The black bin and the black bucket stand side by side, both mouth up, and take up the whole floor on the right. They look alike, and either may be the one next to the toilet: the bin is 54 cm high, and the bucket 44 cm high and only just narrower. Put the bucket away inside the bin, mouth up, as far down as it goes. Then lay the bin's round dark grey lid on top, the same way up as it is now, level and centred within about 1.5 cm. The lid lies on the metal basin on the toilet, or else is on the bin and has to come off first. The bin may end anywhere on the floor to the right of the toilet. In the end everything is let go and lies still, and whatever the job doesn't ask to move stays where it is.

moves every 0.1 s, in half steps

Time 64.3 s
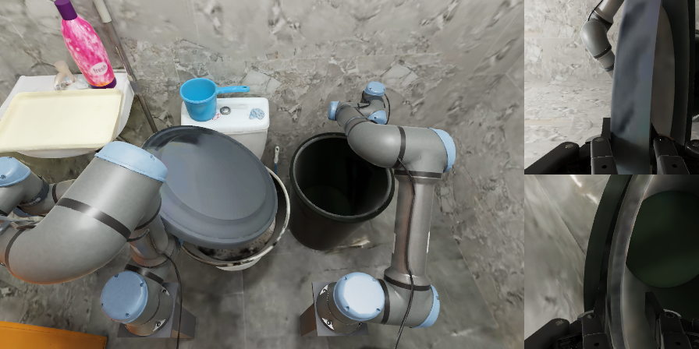C557 R620767481500600499461499408037 L427669360596500528500600500028

R499494490
R501494494
R500494498
R500496502
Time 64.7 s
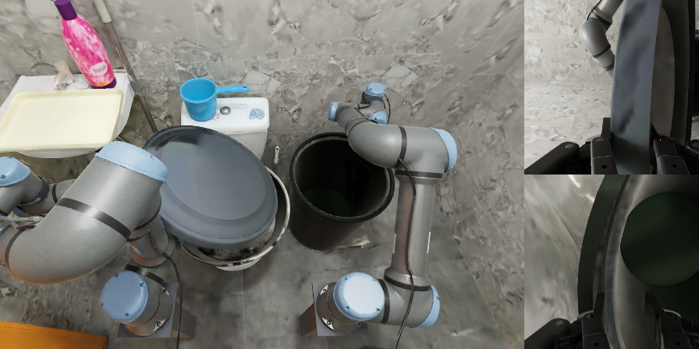C557 R620767480500600499461499408037 L427669360596500528500600500028

R500496502
R500496502
R500496500
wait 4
R500476500 L520500504
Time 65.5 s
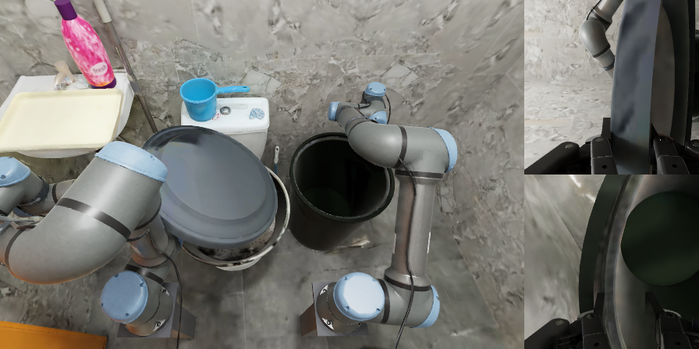C557 R620766480500600500461499408037 L427669361596500528500600500028

R500454500 L538500507500498500490
R504416496 L573500514
R511396493 L593500520500496500490
R541394467 L624498525500496500490
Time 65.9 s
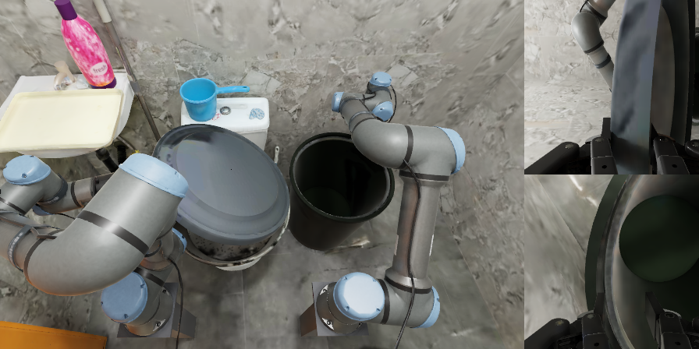C557 R621751479500600499461499408037 L441669363595500530500600500028

R567408443 L636498528500494500490
R593430418 L648500529
R602444410 L646500528500496500490
R608452405 L648500529500494500490
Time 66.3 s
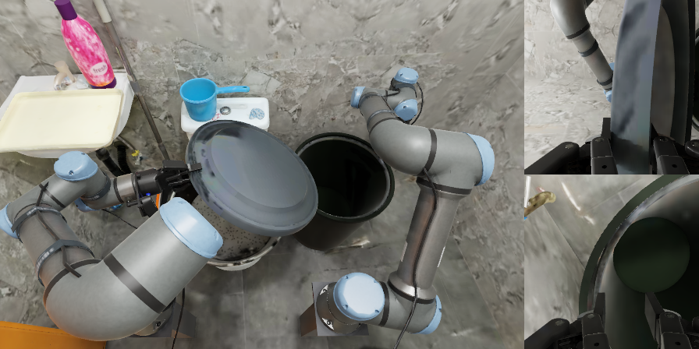C557 R638739464500600500461499408037 L467669369594500533500600500028

R608452407 L648500529502492500490
R608450407 L648504531502492500490
R608452405 L646504530500490500490
R608452405 L644504534500486500490
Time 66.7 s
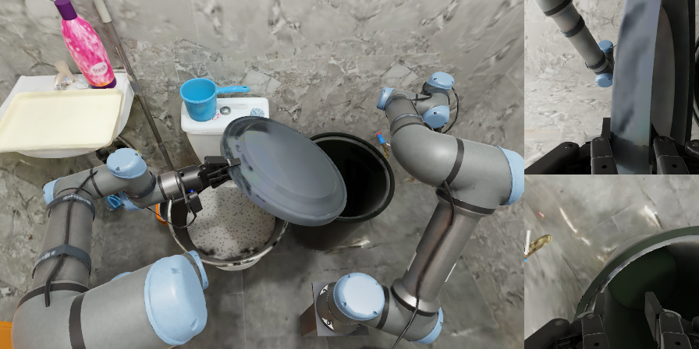C557 R658729447500600500461500408037 L494670375592500539500600500028

R606452405 L644504534500484500490
R608452405 L645506538502482500490
R606452405 L645508540500480502490
R608452405 L645508540502476500490
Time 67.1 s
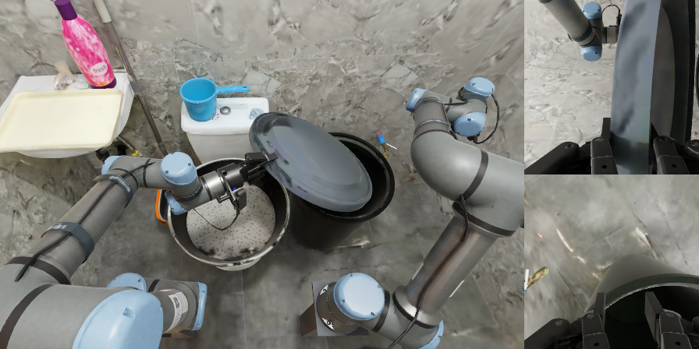C557 R678721429499600499461499408037 L521672382587501550500600499028

R608450405 L643508540500474500490
R606452409 L643510542502472500490
R602454412 L643508544502472500490
R578464432 L645508542502472498490
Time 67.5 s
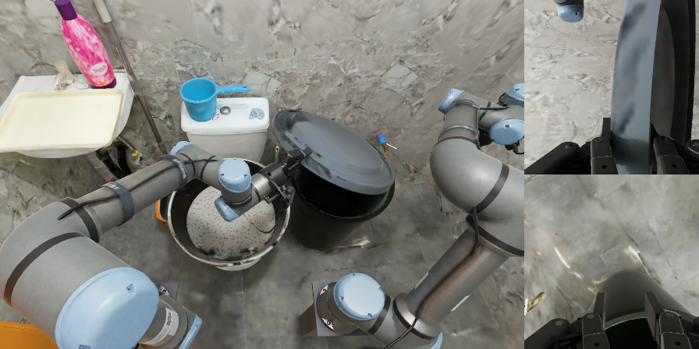C557 R697712413499600499461499408037 L547674390576501565499600500028

R559472449 L643508542500472498490
R528486476 L643512540500472498490
R513492489 L641516542502472500490
L624540533504476498490
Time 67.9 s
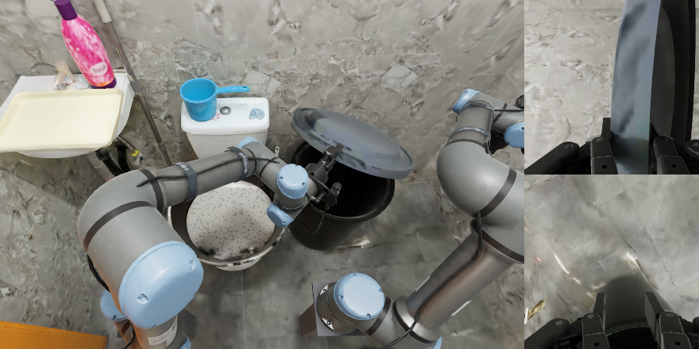C557 R702710408499600500461499408037 L573677397563500577500600500028

L606562527506478497490
L559592509509486493490
L530600501511492493490
L499608490511498493490
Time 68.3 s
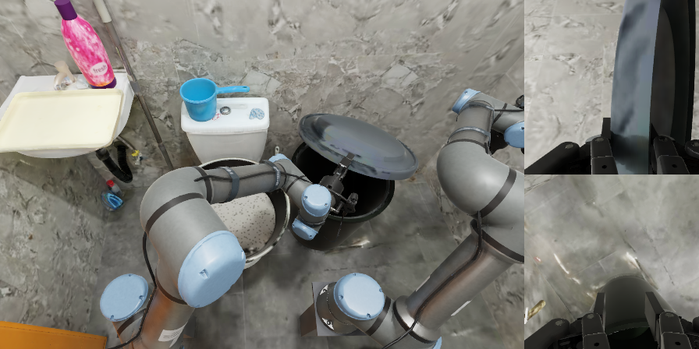C557 R702710408499600500461499408037 L584694399556494582503600505028

L495604490511498493490
L491582489508500495490
L493560491508500497490
L496526496
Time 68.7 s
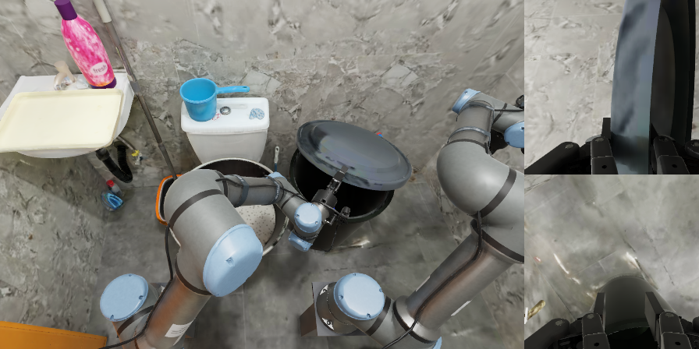C557 R702710408499600500461499408037 L582708397556488582506599510028

L498510500
hold
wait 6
L498524498
L499548494504500498490
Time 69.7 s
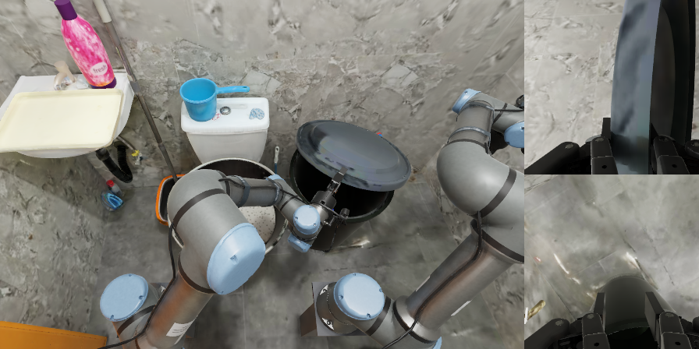C557 R702710408499600500461499408037 L582711397556487582506599512028

L495578490506500497490
L493590487508500497490
L491598485506498497490
L493596485506498499490
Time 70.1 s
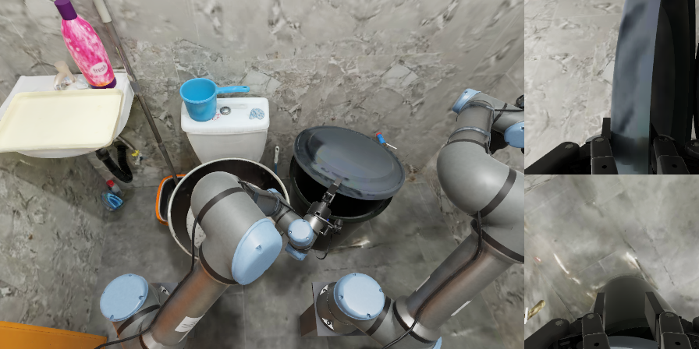C557 R702710408499600500461499408037 L581727396555481581509598517028

L493584485
L493574485
L493570485496500502490
L491572485
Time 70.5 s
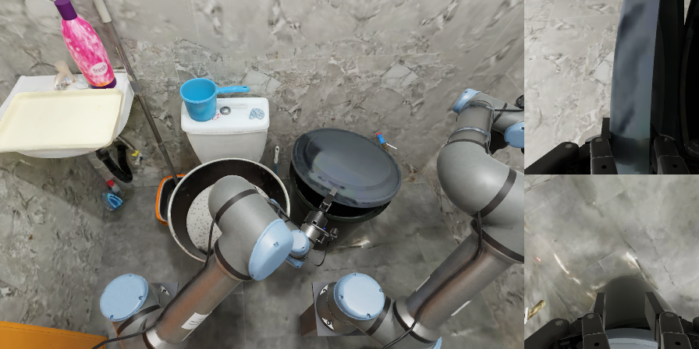C557 R702710408499600500461499408037 L580739393555480581509598517029

L491566487496500504490
L493562487
L495540490496500504514
L497522492498500502512
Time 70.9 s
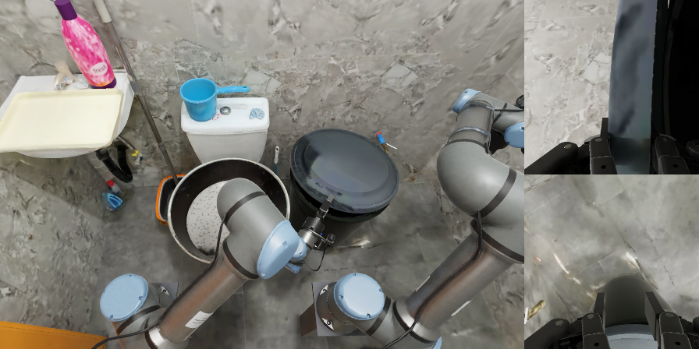C557 R702710408499600500461499408037 L579748392555482582508598516032

L496506496498500500512
L496502496500500500507
L489514485
L482522472
